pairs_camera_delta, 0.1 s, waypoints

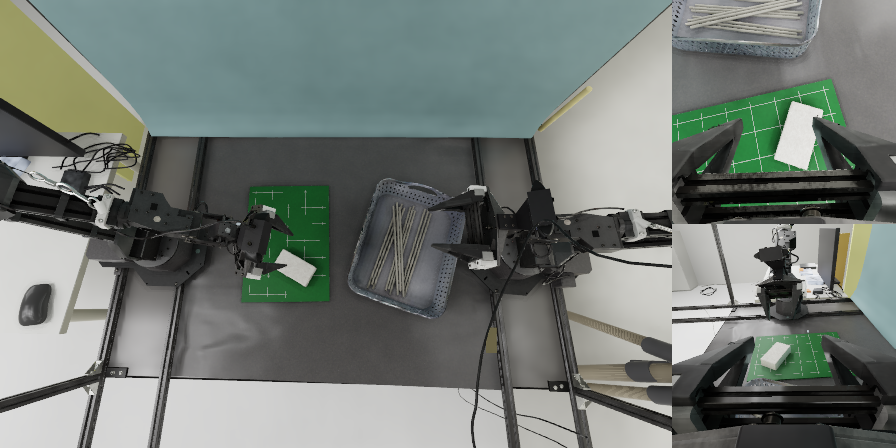R 190 5 537, -100 -2 1, 2 -96 30, 65. L -114 57 652, 70 26 66, -18 97 -19, 65. Camera 809, 0 -27 -96

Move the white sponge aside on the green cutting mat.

L: position x=+10 y=+18 z=+26 rotation rx=+4.0 ry=-11.8 rz=+8.7
